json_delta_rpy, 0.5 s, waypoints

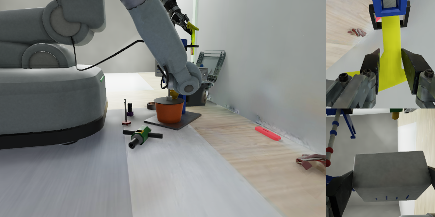R 326 -51 266, 8 100 3, 0 3 -100, 83. L 458 44 418, 45 -51 -74, 78 62 4, 25. Camera 107 -903 331, 21 94 -27, 98 -22 0

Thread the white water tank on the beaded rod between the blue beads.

{"right": {"position": {"x": -0.2, "y": -0.3, "z": -0.3}, "grip": 0.42}, "left": {"position": {"x": 0.2, "y": -0.6, "z": -12.9}, "rotation": {"roll": 0.0, "pitch": -0.1, "yaw": 0.0}, "grip": 0.00}}
